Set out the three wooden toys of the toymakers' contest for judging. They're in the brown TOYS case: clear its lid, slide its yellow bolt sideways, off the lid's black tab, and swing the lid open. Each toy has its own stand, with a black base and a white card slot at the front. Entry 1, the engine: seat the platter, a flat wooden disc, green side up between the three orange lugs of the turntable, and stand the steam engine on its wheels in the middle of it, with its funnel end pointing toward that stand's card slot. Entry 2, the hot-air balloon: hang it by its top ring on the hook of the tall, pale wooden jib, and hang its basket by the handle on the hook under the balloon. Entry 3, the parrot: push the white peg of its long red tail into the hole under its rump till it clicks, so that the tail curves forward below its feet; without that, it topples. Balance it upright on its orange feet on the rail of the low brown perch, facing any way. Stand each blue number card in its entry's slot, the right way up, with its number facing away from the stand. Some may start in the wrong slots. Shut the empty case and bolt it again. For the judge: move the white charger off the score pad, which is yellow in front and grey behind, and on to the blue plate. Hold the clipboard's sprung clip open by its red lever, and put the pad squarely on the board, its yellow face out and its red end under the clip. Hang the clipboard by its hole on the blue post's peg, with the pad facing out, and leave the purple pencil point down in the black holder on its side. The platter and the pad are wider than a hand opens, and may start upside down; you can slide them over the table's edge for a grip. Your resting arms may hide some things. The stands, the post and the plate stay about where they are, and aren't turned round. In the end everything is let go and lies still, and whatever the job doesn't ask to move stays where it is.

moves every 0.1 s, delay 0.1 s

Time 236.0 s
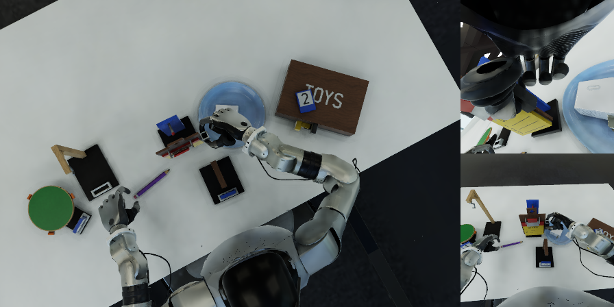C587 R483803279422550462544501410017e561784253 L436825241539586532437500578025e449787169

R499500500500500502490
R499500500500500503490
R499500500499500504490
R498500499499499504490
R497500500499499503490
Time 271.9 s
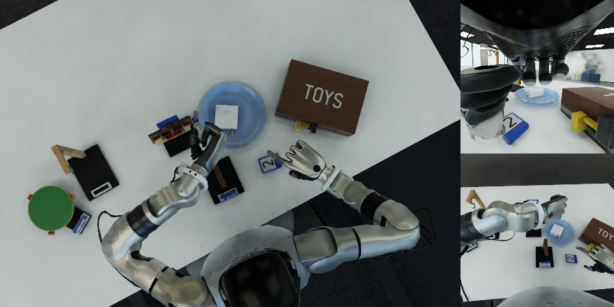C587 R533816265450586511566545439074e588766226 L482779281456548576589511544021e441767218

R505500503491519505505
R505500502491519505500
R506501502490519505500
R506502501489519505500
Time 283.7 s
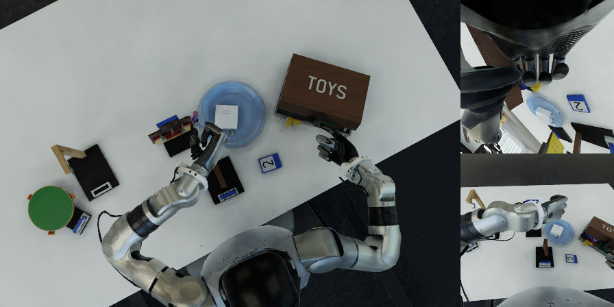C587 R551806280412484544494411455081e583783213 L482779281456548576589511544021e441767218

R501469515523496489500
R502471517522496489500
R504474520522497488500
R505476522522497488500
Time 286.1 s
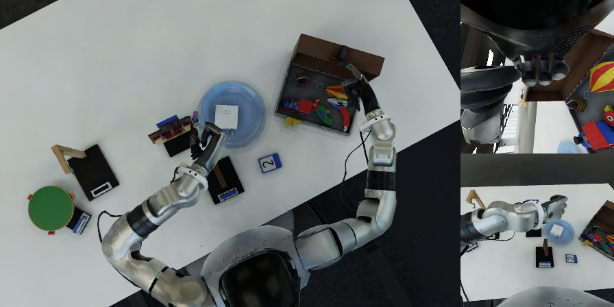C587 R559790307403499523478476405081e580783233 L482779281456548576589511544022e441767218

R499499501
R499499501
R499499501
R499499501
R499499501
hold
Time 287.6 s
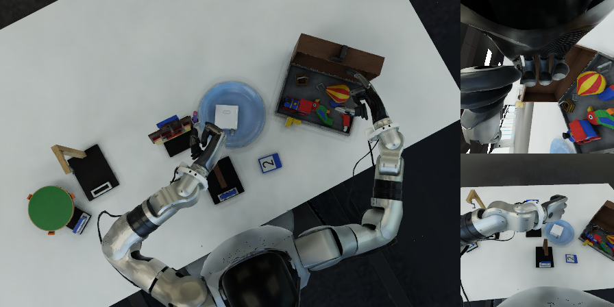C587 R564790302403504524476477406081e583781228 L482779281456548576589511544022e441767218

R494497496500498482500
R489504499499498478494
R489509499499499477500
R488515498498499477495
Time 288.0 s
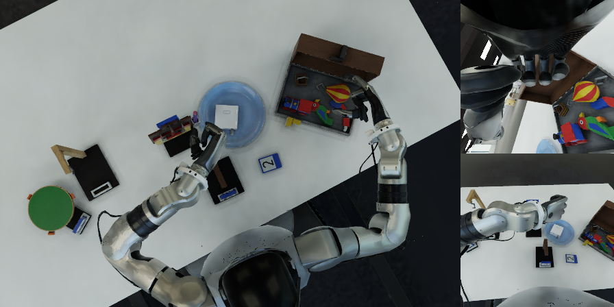C587 R562789300405524522473482405073e585776226 L482779281456548576589511544022e441767218

R489517498498499477500
R489519499498499477493
R490521499498499477495
R490524498498499476494
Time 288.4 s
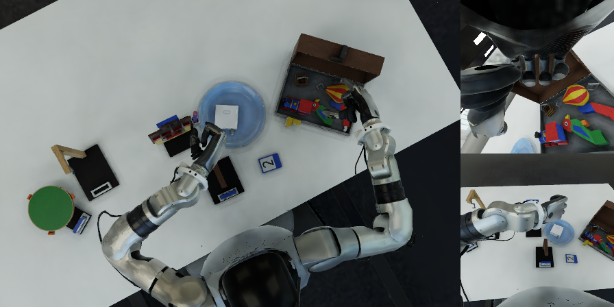C587 R558795300415548520471488405065e586773227 L482779281456548576589511544022e441767218

R490525498498499476500
R490528498498500476500
R492529499498500478500
R497523498498500483500
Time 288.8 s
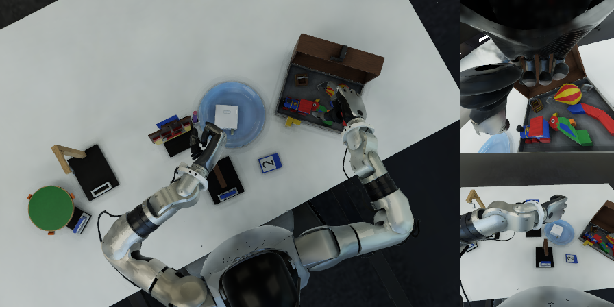C587 R553802300430569517471494405060e586771231 L482779281456548576589511544022e441767218

R499521498498500486500
R500517498499501488500
R499515499500500489500
R500514499499500490500
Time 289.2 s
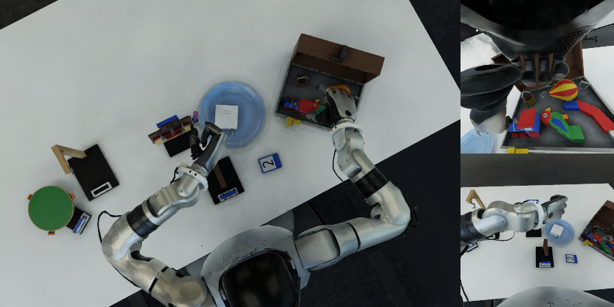C587 R551809299441579516471497404060e584771235 L482779281456548576589511544022e441767218

R500512499499500492500
R501508499500501494500
R501507499500501495500
R500507501500501495500
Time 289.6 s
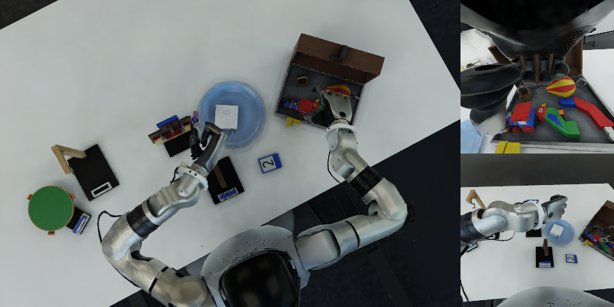C587 R550813299448584514470498404060e583772236 L482779281456548576589511544022e441767218

R500508501500500495500
R501507500500500495500
R503504500501501496500
R503501501
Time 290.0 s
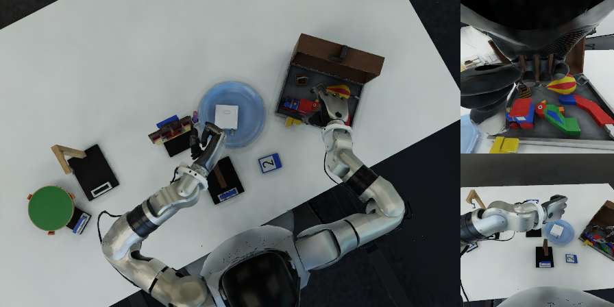C587 R549815299451586514471499404060e582773237 L482779281456548576589511544022e441767218

R502500502
R501499501
R501499501
R502499501
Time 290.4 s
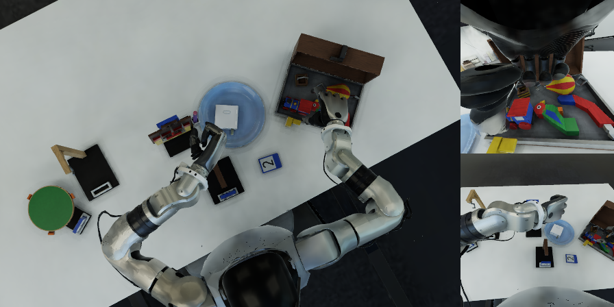C587 R550815299452587514470500404060e582774238 L482779281456548576589511544022e441767218

hold
hold
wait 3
R498503501
R497506501
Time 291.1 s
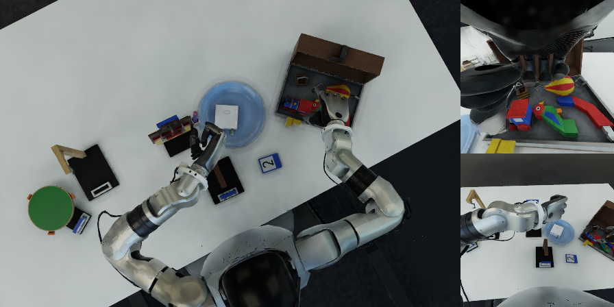C587 R550815299453587515470500405060e582774238 L482779281456549576589511544022e441767218

R494513502
R493517502
R492518502
R494516501
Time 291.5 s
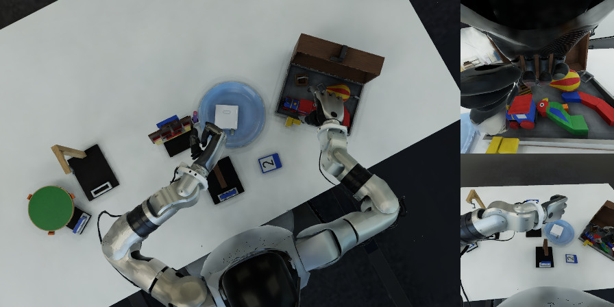C587 R547819300452586516470501405060e580777239 L482779281456549576589511544022e441767218

R496512501500499499490
R498508501500499499490
R499504500500499499493
R499502500
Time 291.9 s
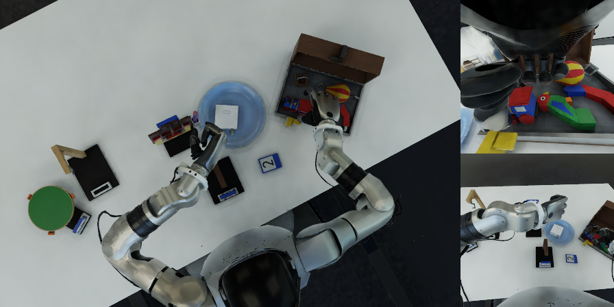C587 R546822300453587515471501404050e579779239 L482779281456549576589511544022e441767218

hold
hold
hold
hold
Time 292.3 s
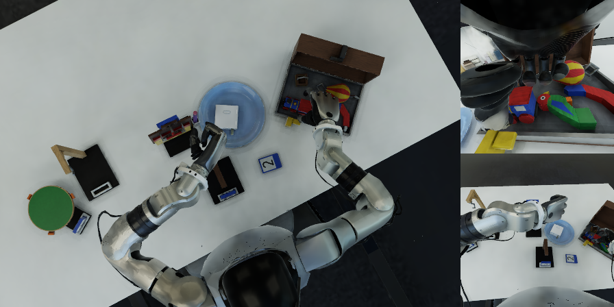C587 R546822300453587515471501404049e579779239 L482779281456549576589511544022e441767218

hold
hold
R499500500500500500460
R499500500500500500460
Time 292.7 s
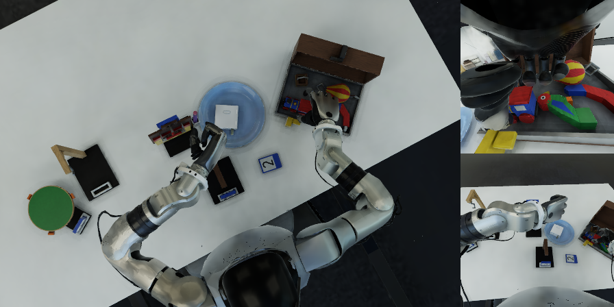C587 R546822300453587515471501404029e578779239 L482779281456549576589511544022e441767218

R500500500500500500474
R500500500500500500474
R500500500500500500474
R500498500
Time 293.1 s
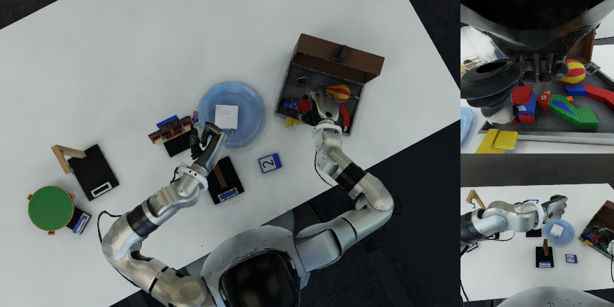C587 R546823300453587515471501404029e579779240 L482779281456549576589511544022e441767218

R500496500
R500489500
R500482500
R500475501
R499473500
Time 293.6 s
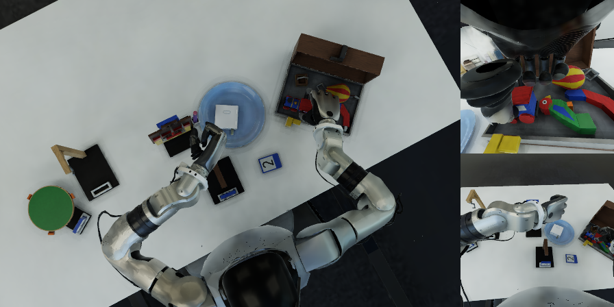C587 R546819300454587515471501404029e579778240 L482779281456549576589511544022e441767218

R499477500
R499482500
R499489500
R500494500
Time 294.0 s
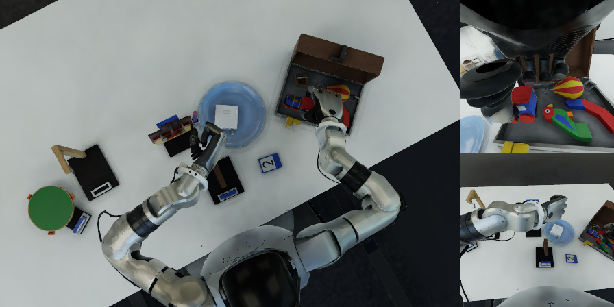C587 R546812300453587515471501404029e580774240 L482779281456549576589511544022e441767218

R500497500
R500497500
R500498500
R500498500
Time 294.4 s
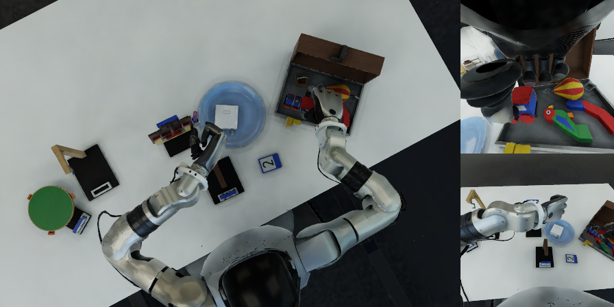C587 R546812300453587515471501404029e581774240 L482779281456549576589511544022e441767218

hold
hold
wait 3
R496494499499498502490 L502496494499501499506
R491488498498497503490 L504491488498502498506
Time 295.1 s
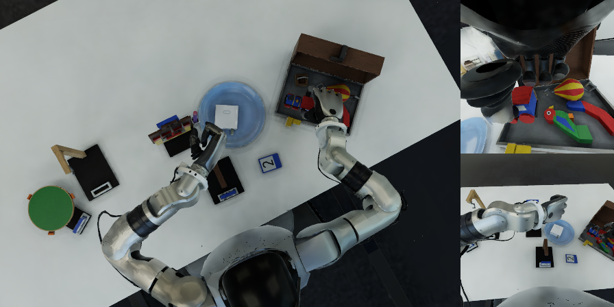C587 R546811300453587514471500404029e581773241 L482779281456549575589511544023e440766218

R480478495496493507490 L509481475495504496508
R471471491494490511490 L512474465493506495506
R468471489492489512490 L514474460490508494507
R469475488492489512490 L514478460489509493506
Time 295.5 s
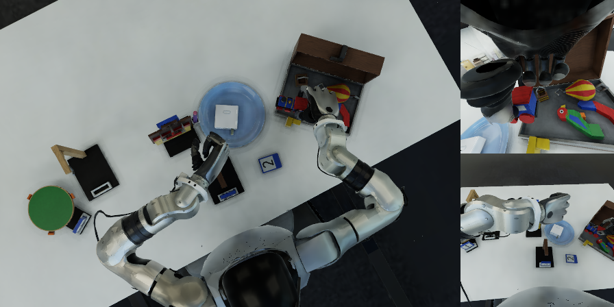C587 R539804298445583506480493402029e581770242 L484772273462554575591510540029e439762216

R474481489493490510490 L512483466490508493500
R474482488493490510490 L510485466489508493506
R471480486493488510490 L510485464488509492506
R475483488494490509490 L508488470489507493500
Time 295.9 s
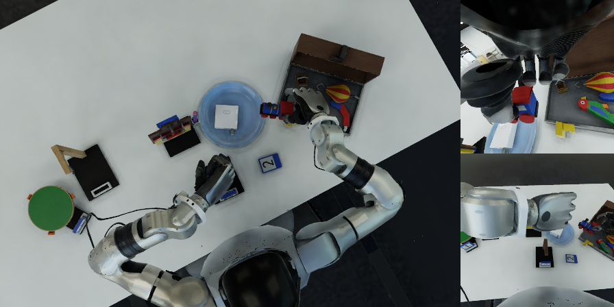C587 R530796294435576491494483402029e580769244 L488765260474565571595506530034e436756212

R475484485493489509490 L508491471488508492506
R472482483492487510490 L508493470487509491505
R477485487494489509490 L505495476490507493500
R476486484493488509490 L506498478489509492506
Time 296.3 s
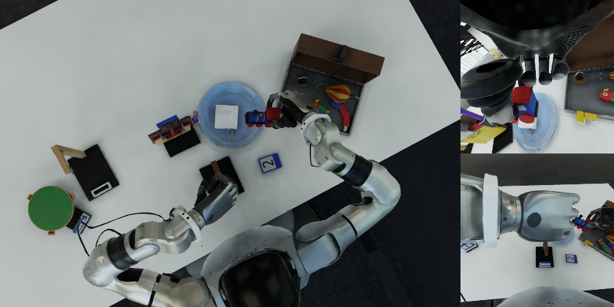C587 R521790290430568477509476403029e578768247 L491761250486575565598501520038e435752208

R474486481492486510490 L505502477487510491506
R479488486494489508490 L502502483489507493500
R480490484494488508490 L501505486489507492505
R478489481494485508490 L501509486487509491505
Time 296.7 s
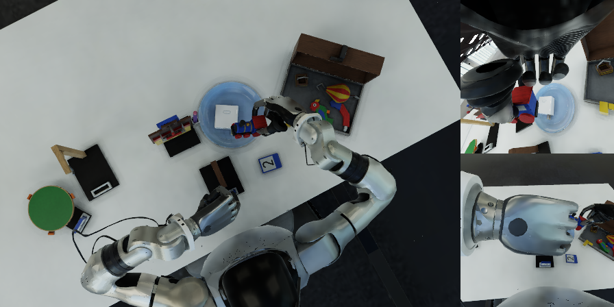C587 R514785284428559463525472407029e576768249 L493761243498582557599495510042e434752205

R474486476493481510490 L498517487484510489500
R475487474493480510490 L497520489484511489500
R478490473493480510490 L495527495485511489500
R479492473494480510490 L493531499486511490500
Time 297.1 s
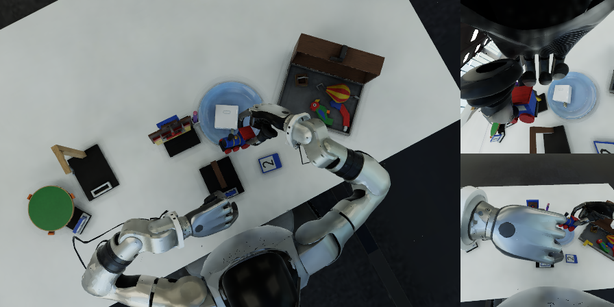C587 R506781277433549445546469417029e573770252 L492767239514590541599484500044e433758203

R482495473495479509490 L493529502489508493500
R483497472496478509490 L493524503491506495500
R486501472497478508490 L496514502495503497500
R488503473498478508490 L498507501496502498500
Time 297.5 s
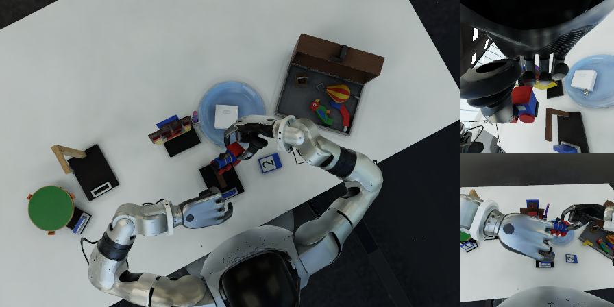C587 R500779266446538425570471435029e570774253 L490776239526592529597475492044e434766204

R491508474499478507490 L500503499
R493511475499479506490 L500502499
R495510482499485504490 L501501498
R497510486500488503490 L501501498
